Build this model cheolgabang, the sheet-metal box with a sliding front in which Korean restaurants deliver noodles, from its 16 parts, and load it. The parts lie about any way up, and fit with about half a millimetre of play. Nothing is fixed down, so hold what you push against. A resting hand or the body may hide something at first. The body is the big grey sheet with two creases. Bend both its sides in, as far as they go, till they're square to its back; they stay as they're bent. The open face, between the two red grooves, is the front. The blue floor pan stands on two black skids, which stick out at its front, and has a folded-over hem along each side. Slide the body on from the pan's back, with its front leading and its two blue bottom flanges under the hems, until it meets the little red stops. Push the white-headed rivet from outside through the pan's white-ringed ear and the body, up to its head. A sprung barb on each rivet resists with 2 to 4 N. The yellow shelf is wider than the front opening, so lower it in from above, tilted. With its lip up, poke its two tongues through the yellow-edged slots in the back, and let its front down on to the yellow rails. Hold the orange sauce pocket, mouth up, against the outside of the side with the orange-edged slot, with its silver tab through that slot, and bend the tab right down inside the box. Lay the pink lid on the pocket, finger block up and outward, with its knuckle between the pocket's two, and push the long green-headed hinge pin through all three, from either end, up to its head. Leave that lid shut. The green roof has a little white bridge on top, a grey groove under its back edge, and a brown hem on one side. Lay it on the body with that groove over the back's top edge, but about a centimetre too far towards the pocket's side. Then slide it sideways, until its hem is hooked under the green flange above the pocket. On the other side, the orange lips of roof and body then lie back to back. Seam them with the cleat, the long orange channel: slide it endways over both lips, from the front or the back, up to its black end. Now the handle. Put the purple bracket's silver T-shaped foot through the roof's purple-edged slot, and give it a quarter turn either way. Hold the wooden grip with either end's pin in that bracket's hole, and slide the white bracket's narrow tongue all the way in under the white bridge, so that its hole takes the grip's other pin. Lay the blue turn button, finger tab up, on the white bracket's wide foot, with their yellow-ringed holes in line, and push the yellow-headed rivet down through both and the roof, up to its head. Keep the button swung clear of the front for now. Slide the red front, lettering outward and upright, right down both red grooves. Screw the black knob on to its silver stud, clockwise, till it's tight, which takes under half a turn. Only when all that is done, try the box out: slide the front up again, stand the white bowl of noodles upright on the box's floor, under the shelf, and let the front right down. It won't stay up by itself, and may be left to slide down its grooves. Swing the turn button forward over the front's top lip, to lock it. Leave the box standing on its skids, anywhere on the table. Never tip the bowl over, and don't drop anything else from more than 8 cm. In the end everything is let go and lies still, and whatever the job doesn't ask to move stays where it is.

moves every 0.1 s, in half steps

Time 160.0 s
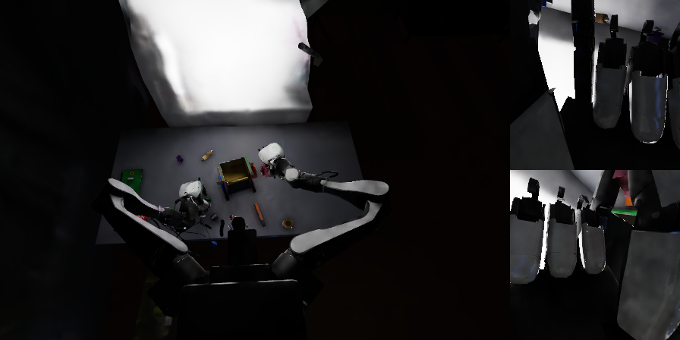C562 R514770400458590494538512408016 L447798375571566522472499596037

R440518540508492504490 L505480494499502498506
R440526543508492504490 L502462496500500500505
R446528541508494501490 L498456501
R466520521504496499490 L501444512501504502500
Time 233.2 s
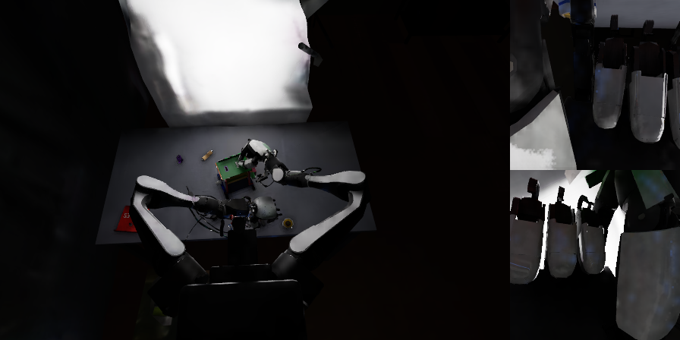C562 R484766405403526497503498400000 L511796346520582446594500535030

R512548476493494485500 L498518501
R512548476493494485500 L501516502
R512548476495494486500 L498514501501502502491
R512548476495492486500 L500510500500500500491
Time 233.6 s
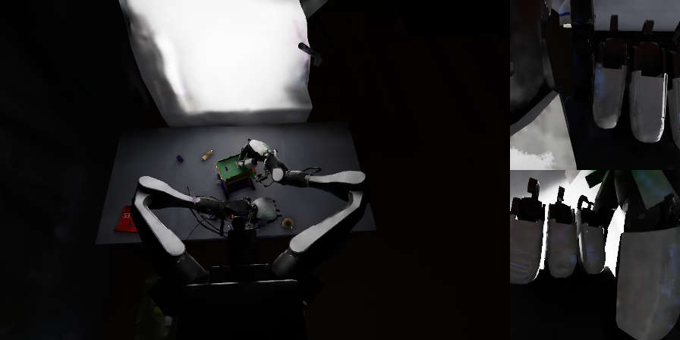C562 R484766405404526497503498400000 L511798346520582446594500535030

R512548476493492485500 L500508500500500500481
R512548476493494485500 L498508501503502500483
R512548476493494485500 L498506501500500500480
R512548476493494485500 L498504501500500500488
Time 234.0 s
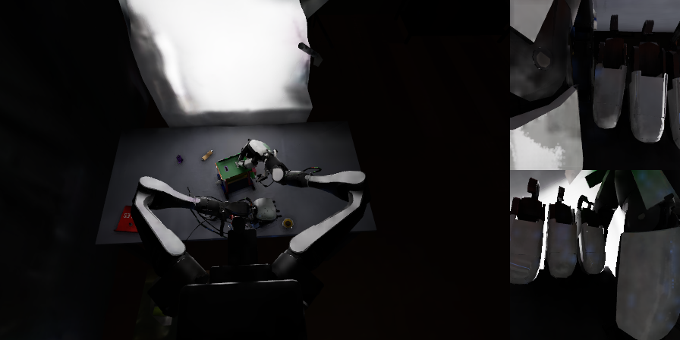C562 R484766405404526497503498400000 L511799346520582446594500535009

R512546476493494485500 L498502501501500502494
R512548476495492486500 L498502501501500502494
R512548476495492486500 L499502498500500500494
R512548476493494485500
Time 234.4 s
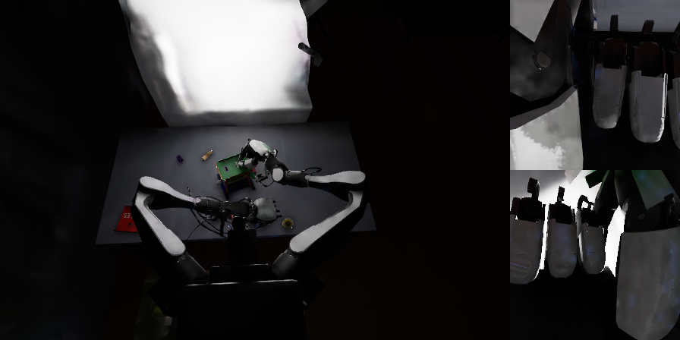C562 R484766405403526497503498400000 L511799346520582446594500535009

R512548476493494485500
R512548476493494485500
R512546476493492485500
R512546476495492486500
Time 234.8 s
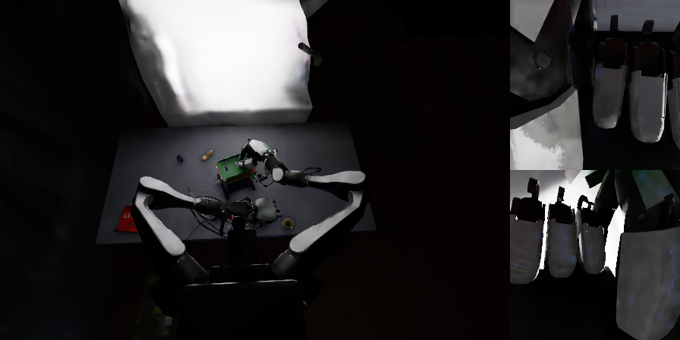C562 R484766405404526497503498400000 L511799346520582446594500535009

R512548476495494486500
R512548476493494485500
R512548476493494485500
R511552472493494485500 L499472498
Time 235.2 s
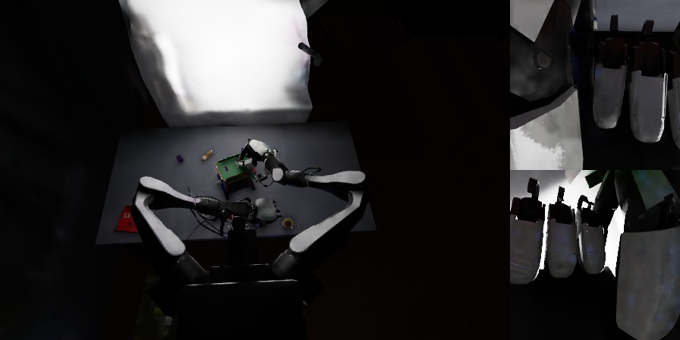C562 R484766405404526497503498400000 L511799346519583447594500534009

R511556469495494486500 L498440497
R511556469493492485500 L499448498494496499494
R512560466493492485500 L486446495491498494494
R512564463492492483500 L467444493490502493494
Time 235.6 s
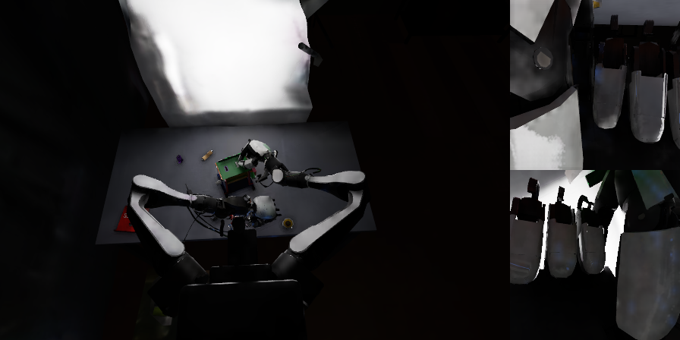C562 R484765405403525498502499400000 L509791345519581444594500533009

R512566463492492483500 L466452501494502495495
R512566463491490482500 L462450506496502495495
R512564463489490483500 L455442504494502495495
R512564463489490483500 L470456503
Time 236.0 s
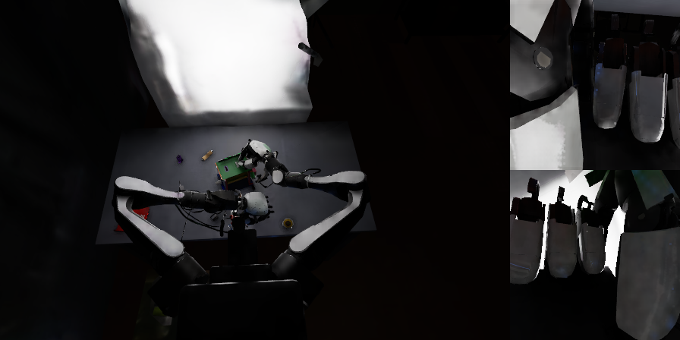C562 R484765405403525499501500400000 L503783344520578440595498531009

R512564463489490483500 L464462512497498500495
R512566463489490483500 L458454512494500499495
R512564463488490481500 L446448521496500501495
R512564463488490481500 L439458539505502504495
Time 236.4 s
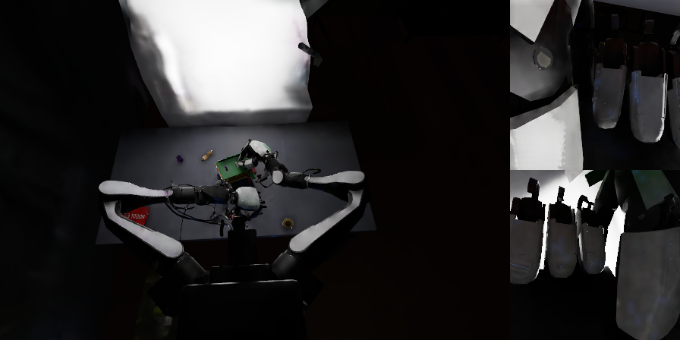C562 R484765405403524499501500400000 L494774345522573435595499531009

R512564463488490481500 L438466544507498502495
R512564463488490481500 L447468536497492500495
R512564463488490481500 L456474531496492498495
R512564463489490483500 L465480529499492498495
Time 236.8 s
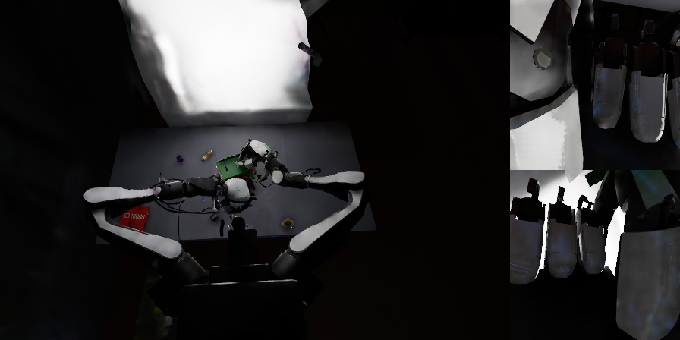C562 R484765405403524499501500400000 L485769351523573436594500534009

R512564463489490483500 L474482522497494500495
R512566463488490481500 L479484519497496500495
R512564463488490481500 L482488516
R512564463488490481500 L487488513500496500495
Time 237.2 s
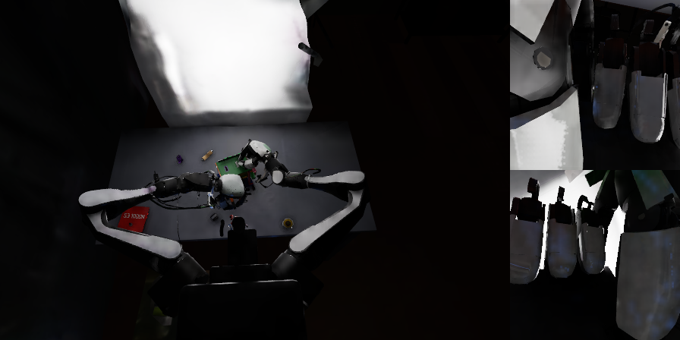C562 R484765405403524499501500400000 L480767354524572435593501536009

R512564463488490481500 L490488510
R512564463488490481500 L490490513502498499495
R512564463489490483500 L488490511
R512564463489490483500 L490490510499496498495
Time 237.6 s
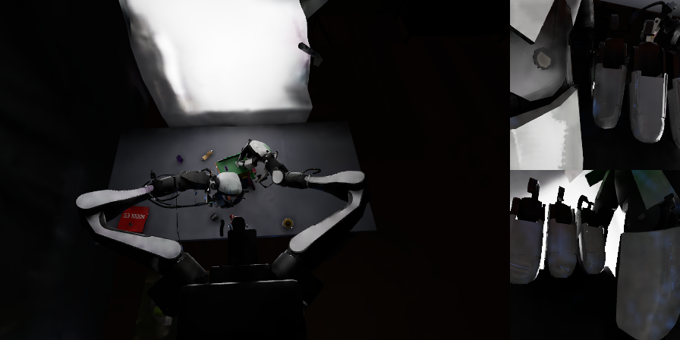C562 R484765405403524499501500400000 L478767356525572435593501537009

R512566463488490481500 L496492505
R512564463488490481500 L501494504
R511564462488490481500 L504494502
R512564463488490481500 L504494502
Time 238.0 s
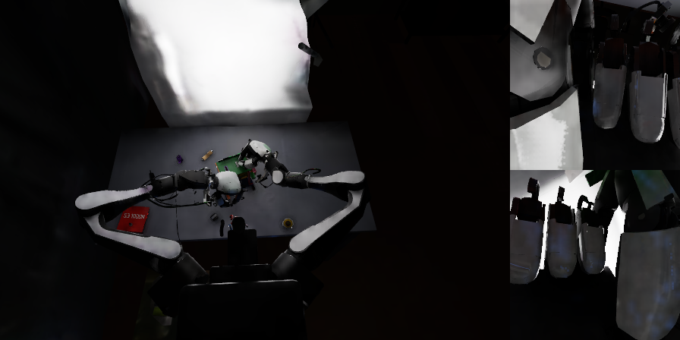C562 R484765405403524499501500400000 L477766356526572435592501538009

R512564463488490481500 L503494500
R512564463489490483500 L503494500
R512564463489490483500 L501496502
R512564463488490481500
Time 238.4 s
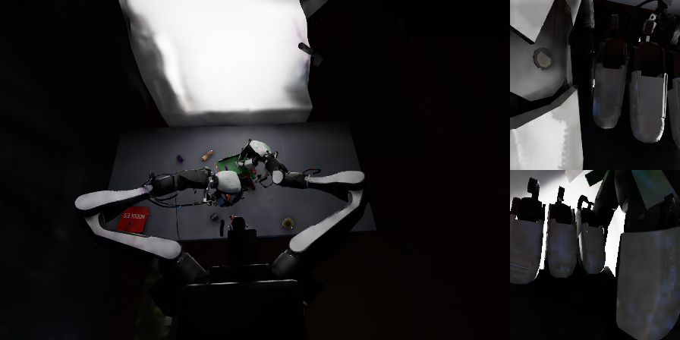C562 R484765405403524499501500400000 L478766356526572436592501538009

R512564463488490481500
R511564462488490481500
R511564462489490483500 L500500503
R512564463489490483500 L501500504500502503495
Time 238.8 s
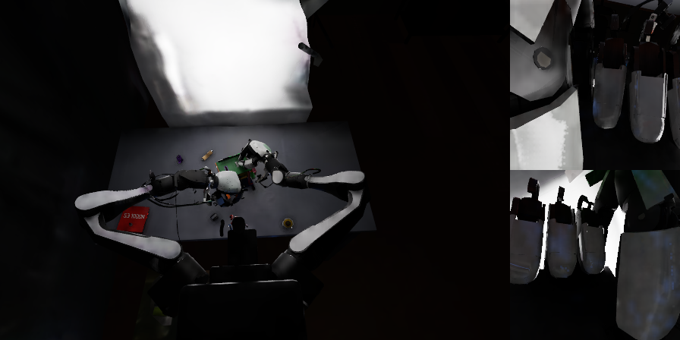C562 R484765405403524499501500400000 L478765356526572435592501539009

R512564463488490481500 L500500507
R511566462488490481500 L498500511501502504495
R511564462488490481500 L499500508
R512564463488490481500 L498500511501502504495
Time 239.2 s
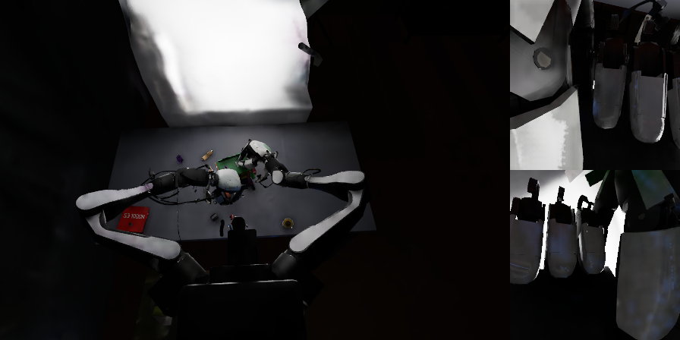C562 R484765405403524499501500400000 L477765358524571434592504538009

R512564463488490481500 L500500510
R512564463489490483500 L501502512
R512564463489490483500 L502500509
R512566463488490481500 L499500508
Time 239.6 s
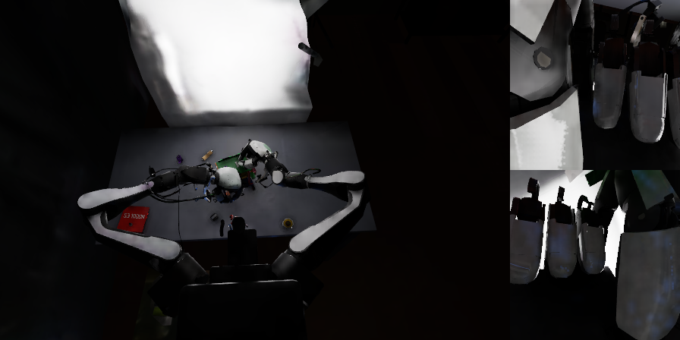C562 R484765405403524499501500400000 L477765360523572435592505538009

R512564463488490481500 L499502506
R511564462488490481500 L500506503
R511564462488490481500 L501506502
R511564462488490481500 L501508502
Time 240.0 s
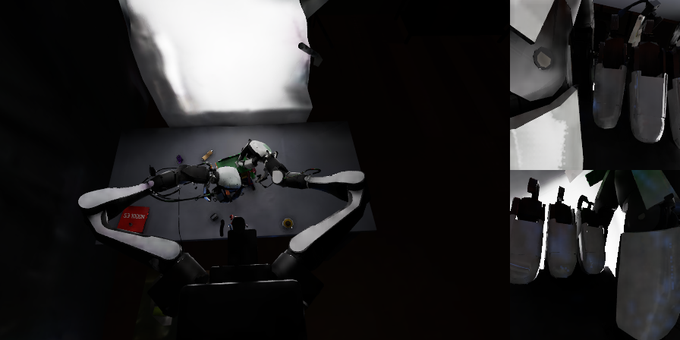C562 R484765405403524499501500400000 L477765360523572435593504538009

R511564462489490483500 L498508501503502500495
R512564463489490483500 L498510497507502502495
R512564463488490481500 L498510497508500504495
R511566462488490481500 L497510500511500504495
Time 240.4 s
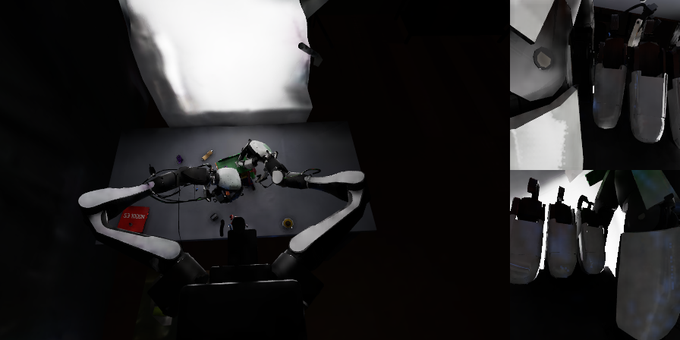C562 R484765405403524499501500400000 L477767361522575438593504537009

R511564462488490481500 L500508500508500504495
R512564463488490481500 L503508500
R512564463489490483500 L505506504504500502495
R511564462489490483500 L505506504506500501495
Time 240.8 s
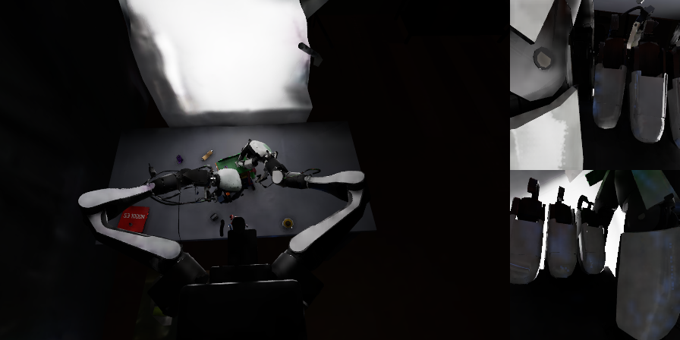C562 R484765405403524499501500400000 L476768361521578440592504538009

R512564460488490481500 L499506506507500502495
R514564462488490481500 L495506506507500502495
R512564463488490481500 L495504506
R511564462488490481500 L496502505
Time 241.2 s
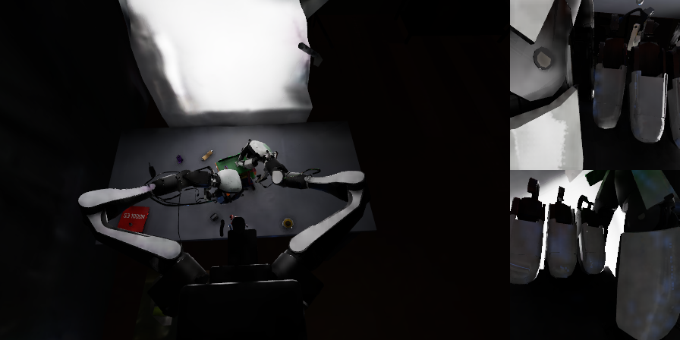C562 R484765405403525499501500400000 L476769361520579442593504537009

R511564462488490481500
R512564463489490483500
R512564463489488483500
R514564462488490481500
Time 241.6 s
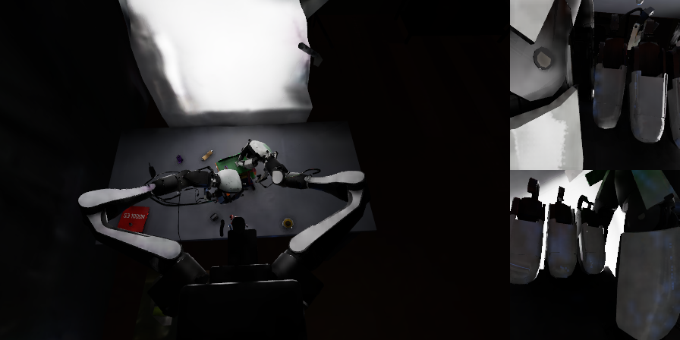C562 R484765405403525499501501400000 L476769361520579442593504537009

R514564462488490481500
R511564462488490481500
R512564463488490481500 L499502506
R514564462488490481500 L496504511504498502495
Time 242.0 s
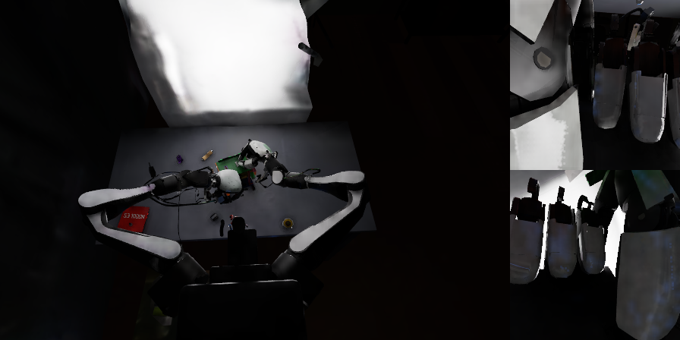C562 R484765405403525499501501400000 L476769361520580443593504537009

R511564462489490483500 L495504514
R512564463489490483500 L495504514
R514564462488490481500 L493502518504498502495
R512564460487490483500 L493502520
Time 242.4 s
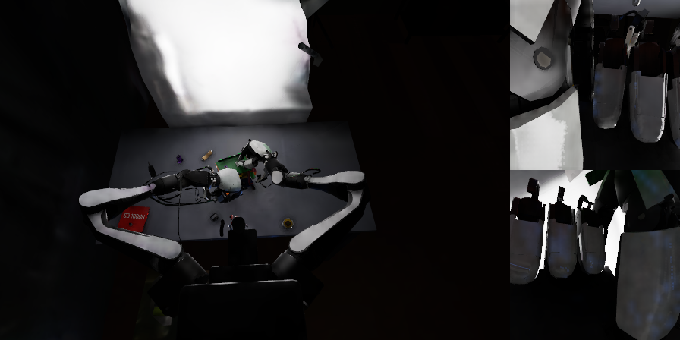C562 R484765405403525499501501400000 L475770363519581444592504538009

R511566462487490483500 L495502514
R512564463488490481500 L497502512503500500495
R514564462488490481500 L494502512
R512564463488490481500 L495500514
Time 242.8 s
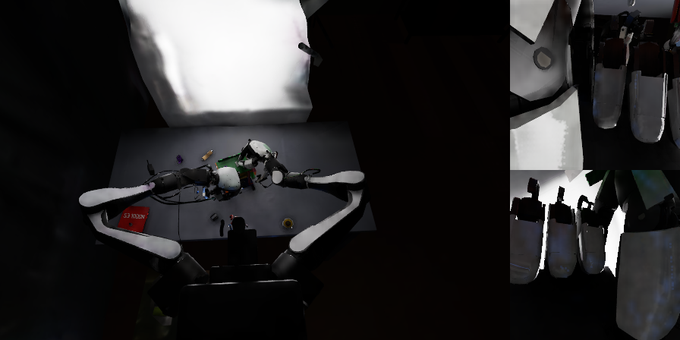C562 R484765406403525499501501400000 L474770365519581445592504538009

R512564463488490481500 L495500516
R512564460487490483500 L493500520
R512564460487490483500 L493500520
R514564462488490481500 L493500518
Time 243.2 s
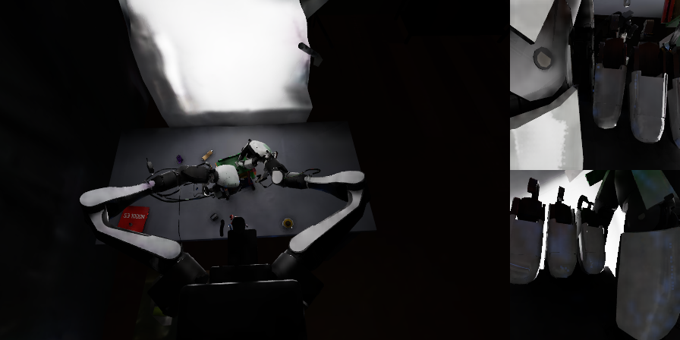C562 R484765406403525500501501400000 L474770367519581445592504538009

R511564462488490481500 L493500518
R512564463489490483500 L493500518
R512564460488488484500 L493502518
R514564462488490481500 L492502519
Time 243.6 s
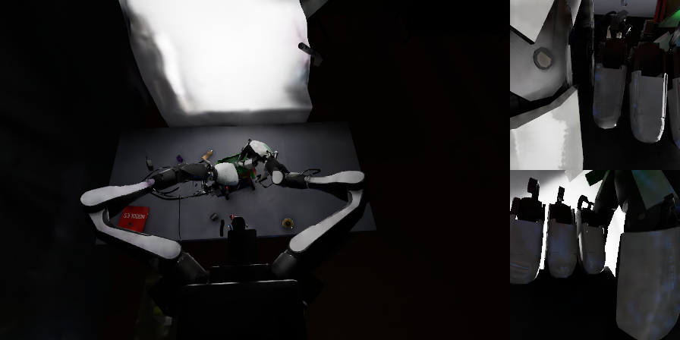C562 R484765406403524499501501400000 L473770370519581444592504538009

R512564463488490481500 L492502519
R511564462488490481500 L491502522
R512564460488490481500 L490502523
R512564460487490483500 L490502523
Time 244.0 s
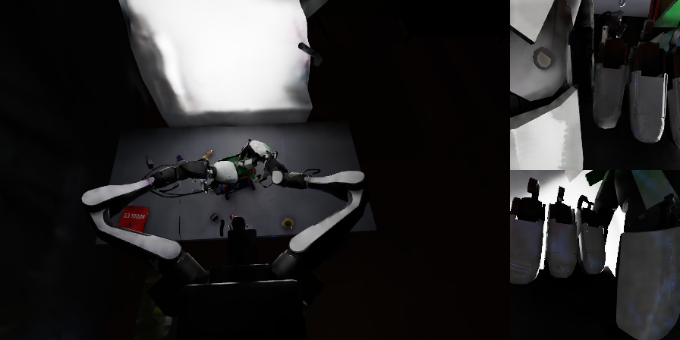C562 R484765406403525500501501400000 L472770371520580444592504538009

R512564463487490483500 L490502523
R511564462488490481500 L489502526
R512564460488490481500 L491502524
R512564460488488481500 L491502524
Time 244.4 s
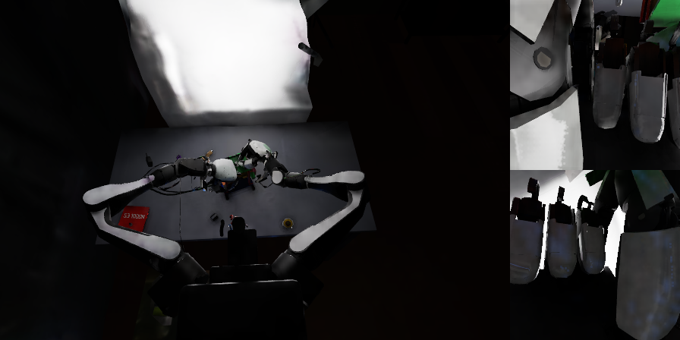C562 R484765406403525500501501400000 L471770374520580443592504538009

R512564460488488481500 L500500500500500500495
R514564462489490483500 L500500500
R514564462488490484500
R512564460487490483500
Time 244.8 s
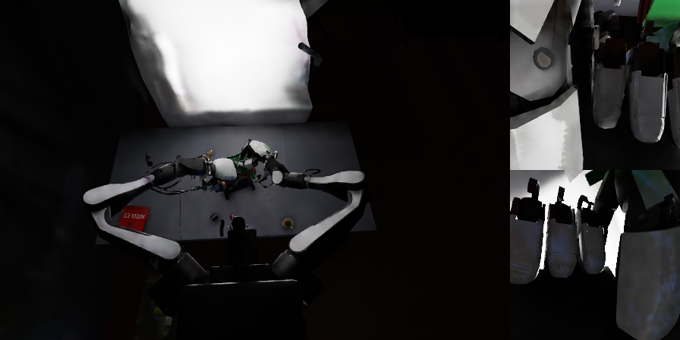C562 R484765406403524500501501400000 L471770375520580444592504538009

R512564460488490481500
R512564460488490481500
R511564462488490481500 L496500505
R511564462488490481500 L493498510
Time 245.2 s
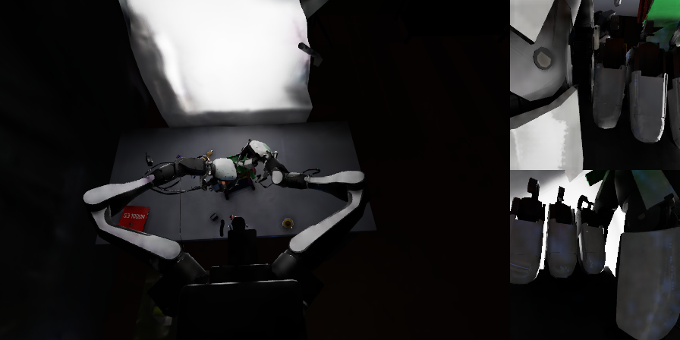C562 R484765406403525500501501400000 L471770375520580444593504538009

R514564462488488481500 L493498510
R512564460487488483500 L494500512
R514564462487490483500 L496500511
R514564462487490483500 L494500512
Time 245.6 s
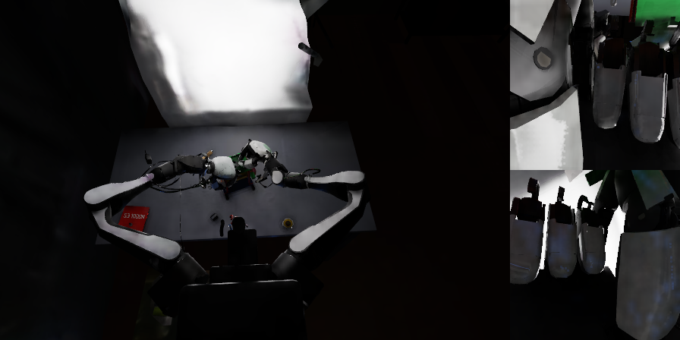C562 R484765406403525499501501400000 L470770377520581444592504538009

R512564460488490481500 L494500512
R512564460488490481500 L494500512
R512564460487490483500 L496500511
R514564462487490483500 L496500511
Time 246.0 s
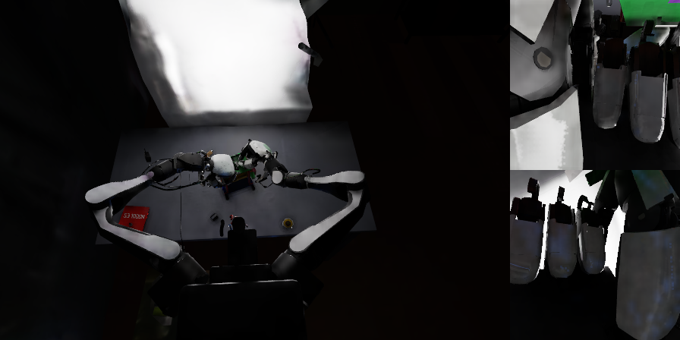C562 R484765406403525500501501400000 L469770380520581444592504538009

R514564462488490481500 L494500512
R512564460488490481500 L494500512
R514564462487490483500 L496500508
R512564460487490483500 L496500508
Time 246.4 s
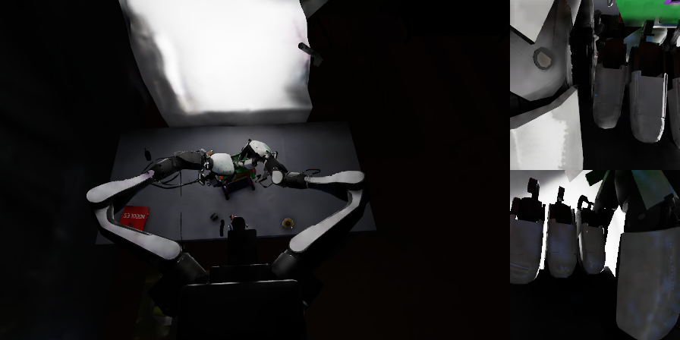C562 R484765406403525500501501400000 L468770380520580443593504537009

R512564460488488481500 L496500508
R514564462488490481500 L496500508
R514564462488490481500 L496500508
R512564460487490483500 L496500508
R512564460487488483500 L498500507
R514564462488488481500 L498500507
R512564460488490481500 L498500507
R512564460488490481500 L498500504
R512564460488490481500 L498500504
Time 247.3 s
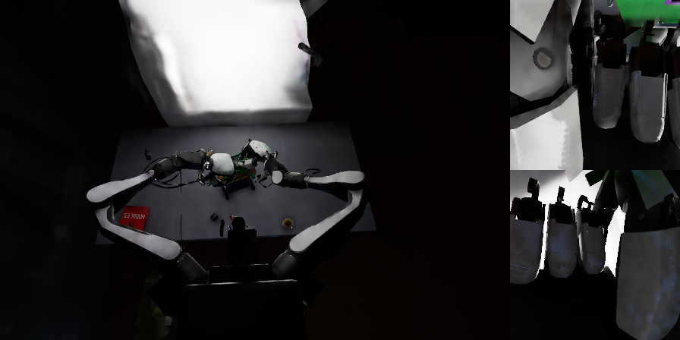C562 R484765406403525500501501400000 L468770380519579442593504537009

R512564460487490483500 L498500504
R512564460487490483500 L498500504
R512564460489490483500 L498500504
R512564460489488483500 L498500504501500502524
R512564460488488481500 L500500503500500500524
R514564462487490483500 L498498501500500500517
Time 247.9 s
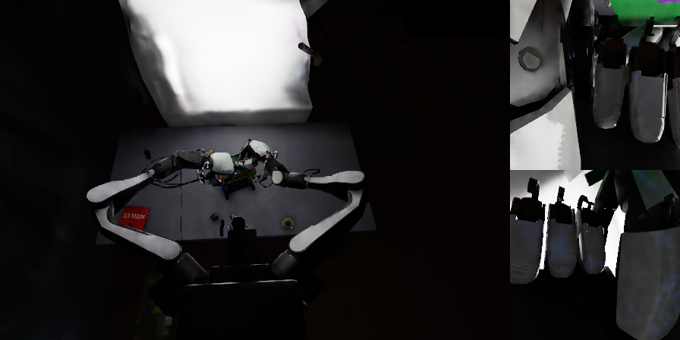C562 R484765406403525500501501400000 L468770381519581444593504537018

R512564460487490483500 L501494492497500500511
R512564460487490483500 L501470492497500500507
R512564460487490483500 L502444493499500498506
R512564460487490483500 L508440507497490492506
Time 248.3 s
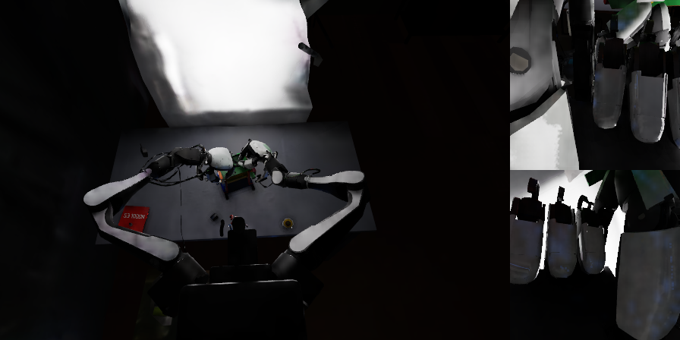C562 R484765406403525500501501400000 L467765384521582446591503541022

R512564460487490483500 L511450512490482487505
R512564460487490483500 L517470512487476483505
R512564460487490483500 L521484514485474481500
R512564460487490483500 L521492517484470479500
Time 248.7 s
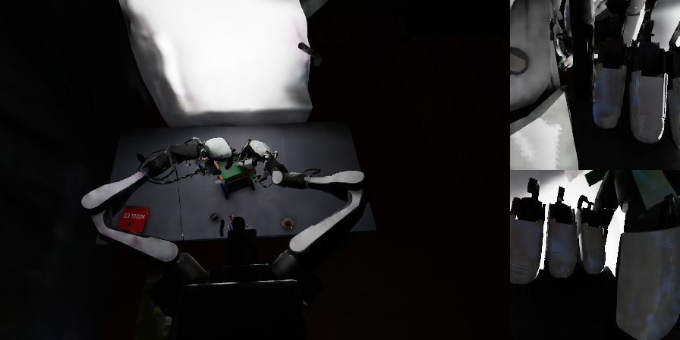C562 R484765406403524500501501400000 L470757391541576450581495559024

R512564460487488483500 L518494517483470481500
R512564460488488481500 L515494519483470481500
R512564460488490481500 L511496522484472482500
R512564460487490483500 L504498525487470483500
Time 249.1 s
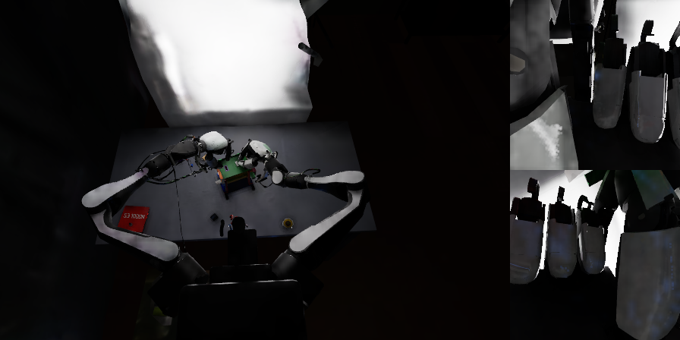C562 R484765406403524500501501400000 L470756398559568457565492575024

R512564460487490483500 L502498526489470486500
R512564460488490481500 L494496535496468491500
R512564460488488481500 L484496548506470498500
R512564460487490483500 L489500528506484501500
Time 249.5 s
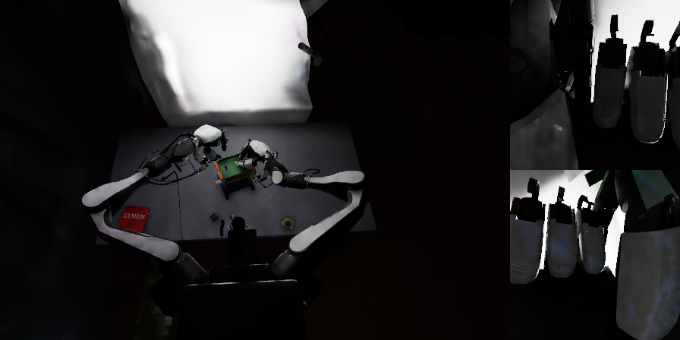C562 R484765406403524500501501400000 L466754410573564476542486590024

R512564460487490483500 L488498524504484502500
R512564460488488481500 L479498531506478498500
R512564460488488481500 L491498517498482501500
R512564460487490483500 L509500496489492496500
